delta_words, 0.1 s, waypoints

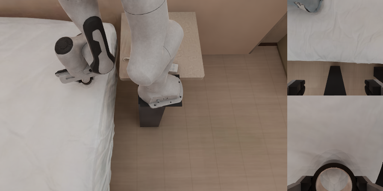R -285 838 411, -1 100 2, 96 1 28, 52. L -269 574 -297, 2 100 0, -4 0 100, 78. Camera 936, 0 93 36, 100 0 0

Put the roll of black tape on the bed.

R left 4 down 14 near 4 tipnear 1 tipright 1 close 5
